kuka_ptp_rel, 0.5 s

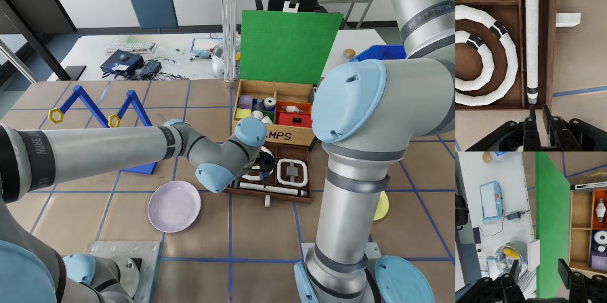R joints 93 -56 34 -94 -95 -259, 804 -208 473, 42 -5 -91, -90 13 -42, 60. L joints -129 -103 -118 -52 99 -302, 322 -10 82, 6 13 -99, -99 15 -4, 14. Camera 1 -5 750, 55 3 -83, 1 -100 -2

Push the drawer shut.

R: GRIP(59.5)
L: PTP_REL {A1 -0.09, A2 0.46, A3 -0.32, A4 0.24, A5 0.04, A6 -0.18}
L: GRIP(0.0)
